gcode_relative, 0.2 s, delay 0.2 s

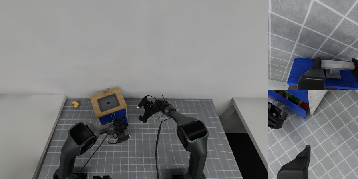R 395 -93 123, 24 35 -91, 82 -58 0, 99. L 324 92 33, 38 16 -91, -40 91 0, 56. Camera -78 -27 965, 63 1 -78, 1 -100 0

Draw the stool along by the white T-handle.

T1 G91 G1 X0.0 Y0.0 Z0.0 A0.0 B0.0 C0.0 S99.6
T2 G91 G1 X-23.6 Y-11.0 Z0.6 A-0.6 B1.0 C0.1 S51.0
